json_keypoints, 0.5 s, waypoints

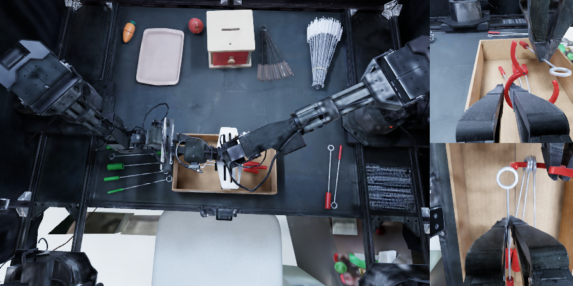R -190 20 110, -1 28 -96, 100 3 0, 1. L -139 75 95, 0 -100 -10, -100 0 1, 5. Camera -312 20 831, 25 2 -97, 4 -100 -1
{"right": {"points": [-189.5, -14.2, 224.6, -200.6, 19.7, 109.5, -180.0, 20.2, 109.6]}, "left": {"points": [-138.5, 194.3, 106.1, -151.2, 74.8, 94.7, -126.4, 74.8, 94.5]}}

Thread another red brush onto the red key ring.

{"right": {"points": [-185.6, -11.1, 232.7, -196.8, 25.9, 118.6, -176.8, 26.2, 118.5]}, "left": {"points": [-138.4, 194.2, 106.2, -148.7, 74.8, 94.6, -128.8, 74.8, 94.5]}}
